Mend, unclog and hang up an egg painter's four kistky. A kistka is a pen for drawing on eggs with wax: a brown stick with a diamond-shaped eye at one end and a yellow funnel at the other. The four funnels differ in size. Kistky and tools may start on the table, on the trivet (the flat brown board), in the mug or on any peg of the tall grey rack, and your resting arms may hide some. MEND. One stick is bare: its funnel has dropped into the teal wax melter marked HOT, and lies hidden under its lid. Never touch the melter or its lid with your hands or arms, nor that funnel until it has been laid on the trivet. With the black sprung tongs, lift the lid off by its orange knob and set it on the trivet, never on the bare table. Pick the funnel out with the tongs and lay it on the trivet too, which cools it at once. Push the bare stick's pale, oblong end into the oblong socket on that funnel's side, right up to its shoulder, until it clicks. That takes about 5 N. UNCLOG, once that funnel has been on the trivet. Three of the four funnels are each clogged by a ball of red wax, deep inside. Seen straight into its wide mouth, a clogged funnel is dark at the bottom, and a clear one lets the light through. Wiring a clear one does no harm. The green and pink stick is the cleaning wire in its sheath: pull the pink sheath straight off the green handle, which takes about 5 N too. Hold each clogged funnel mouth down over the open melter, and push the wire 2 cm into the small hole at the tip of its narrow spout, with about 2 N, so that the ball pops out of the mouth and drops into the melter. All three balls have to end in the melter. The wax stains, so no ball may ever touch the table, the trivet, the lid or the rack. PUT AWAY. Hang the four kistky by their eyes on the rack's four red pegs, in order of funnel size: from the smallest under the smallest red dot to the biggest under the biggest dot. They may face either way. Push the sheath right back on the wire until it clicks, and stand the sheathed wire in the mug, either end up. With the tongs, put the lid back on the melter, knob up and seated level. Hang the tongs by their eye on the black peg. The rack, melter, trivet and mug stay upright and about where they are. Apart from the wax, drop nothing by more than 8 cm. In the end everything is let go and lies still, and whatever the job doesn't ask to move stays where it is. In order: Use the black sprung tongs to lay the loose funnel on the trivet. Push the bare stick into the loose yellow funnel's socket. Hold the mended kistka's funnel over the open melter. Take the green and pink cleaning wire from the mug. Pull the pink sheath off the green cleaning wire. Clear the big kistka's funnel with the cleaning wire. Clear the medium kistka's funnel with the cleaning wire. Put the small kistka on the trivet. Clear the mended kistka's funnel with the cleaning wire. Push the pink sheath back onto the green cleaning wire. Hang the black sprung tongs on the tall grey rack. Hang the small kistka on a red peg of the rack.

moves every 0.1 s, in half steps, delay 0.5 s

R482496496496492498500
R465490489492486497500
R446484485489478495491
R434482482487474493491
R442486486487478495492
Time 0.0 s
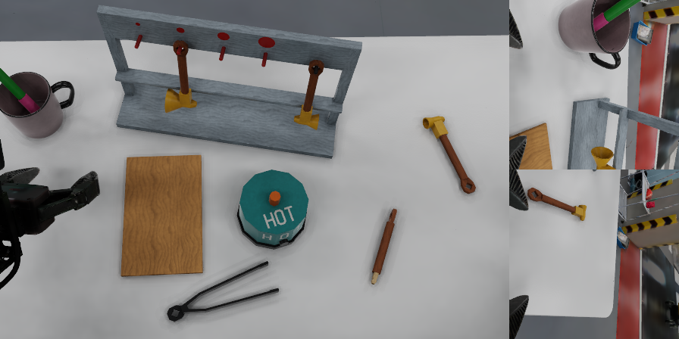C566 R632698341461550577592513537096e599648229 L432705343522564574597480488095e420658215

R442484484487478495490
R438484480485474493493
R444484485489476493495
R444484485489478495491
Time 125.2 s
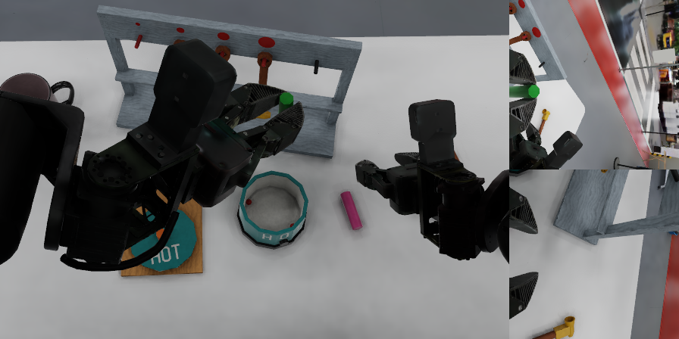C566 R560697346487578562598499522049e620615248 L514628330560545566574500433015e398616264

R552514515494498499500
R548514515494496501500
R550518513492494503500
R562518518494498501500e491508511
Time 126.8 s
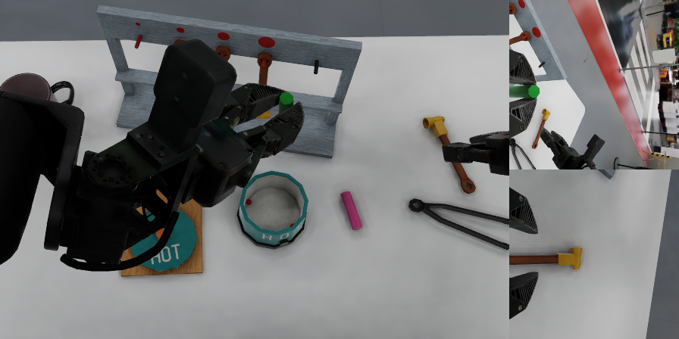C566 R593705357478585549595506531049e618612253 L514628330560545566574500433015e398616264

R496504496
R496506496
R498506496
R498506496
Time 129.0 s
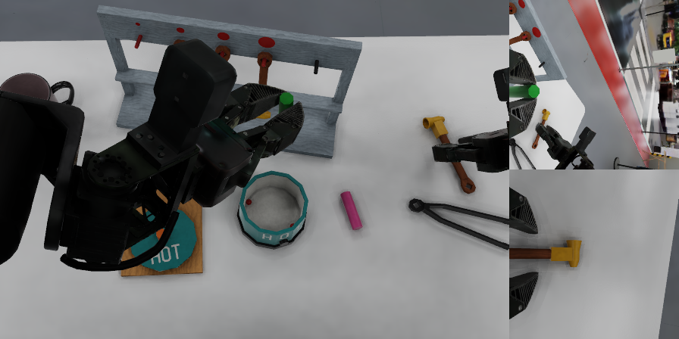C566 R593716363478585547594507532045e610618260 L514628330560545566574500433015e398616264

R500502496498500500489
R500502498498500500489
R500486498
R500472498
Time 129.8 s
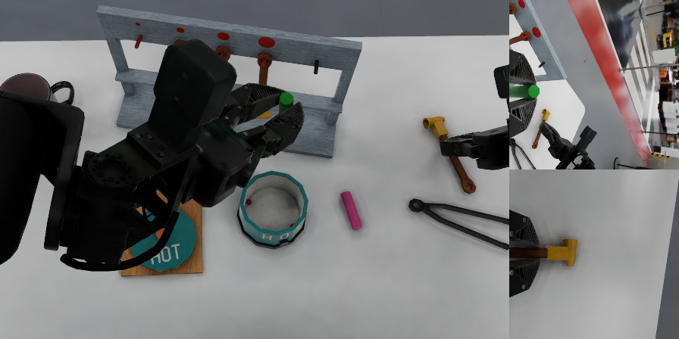C566 R592715363478586547594507532013e611617260 L514628330560545566574500433015e398616264

R453480476526482481490
R453484472526482479490
R453484472526482479490
R451484473526482479490e514508462
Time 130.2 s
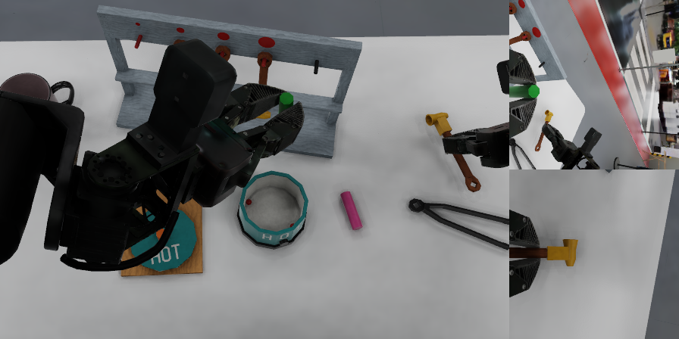C566 R590705362481583553593498536013e616614255 L514628330560545566574500433015e398616264

R453484472528482479490e511510467
R451484473528482481490
R453484472526482479490
R451486473526482479490
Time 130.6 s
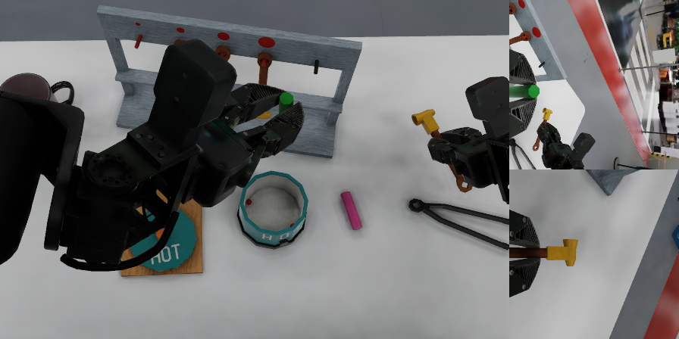C566 R582702358485575564588479544013e621613248 L514628330560545566574500433015e398616264

R449484475526482479490
R453486472526482479490
R451484475526482479490
R449486473526482479490
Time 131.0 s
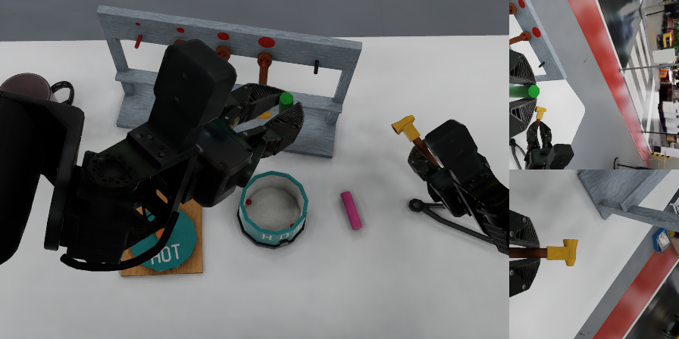C566 R573699352488563576577457548013e623615242 L514628330560545566574500433015e398616264

R447486473526482481490
R449486473526482481490
R449486473526482479490
R449486473526482479490
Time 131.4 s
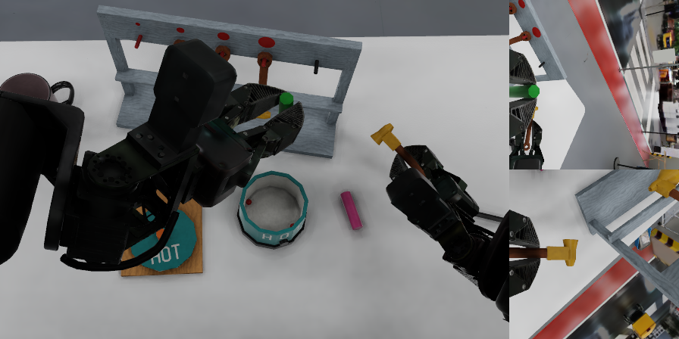C566 R564696348487549586562437546013e622617240 L514628330560545566574500433015e398616264

R447486473526484479490
R449486475526484479490
R447484473526482481490e485528493
R451484475526482479490e485526493
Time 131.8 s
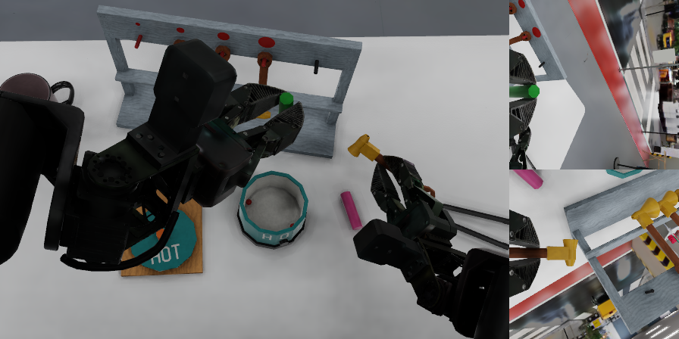C566 R554693342481532593543418537013e620621240 L514628330560545566574500433015e398616264

R453488474526484479490 L502512500500502502490
R452486477526482479490 L506524499500506502490
R460490478523484484490 L512550499498512502490
R468488485519488486490 L512568501498516500490
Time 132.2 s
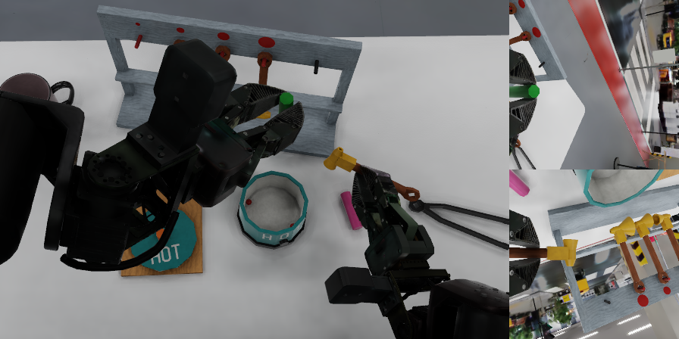C566 R544690337474519595528408526013e618625240 L514628330560545566574500433015e398616264

R475490490515492488490 L510570501496514500490
R477490494513494491490 L506560499496510502490
R483490496511494493490 L508544499498508502490
R486490497510494495490 L506538499498508500490
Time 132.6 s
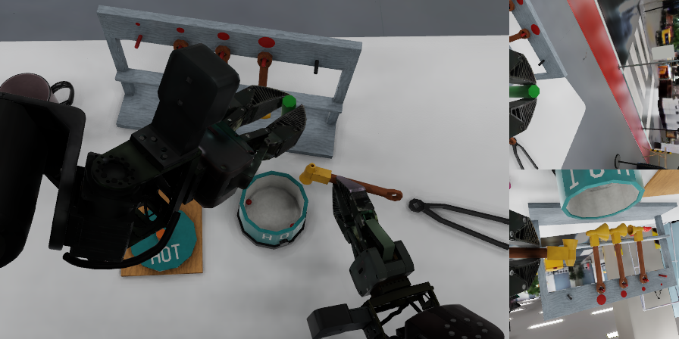C566 R536688332465507593512401512013e615629240 L515632330563544564571501429015e398617263

R490490499508496495490 L506532499498506500490
R490490499506496497490 L502528500498504500490
R490492501506496497490 L504520498
R492492501506498497490 L502518500500504500490
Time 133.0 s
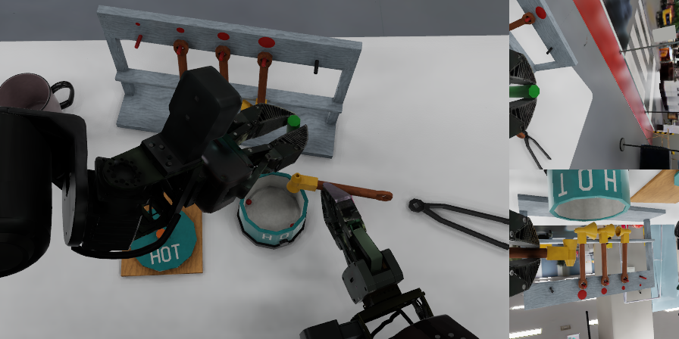C566 R531687329460501592504400503013e613631241 L518644330569545557564500423015e397620260

R494492501506498497490 L504518500
R492492501 L502518500498502500490
R494492501504498498490 L502518498498504500490
R494492503 L502510500
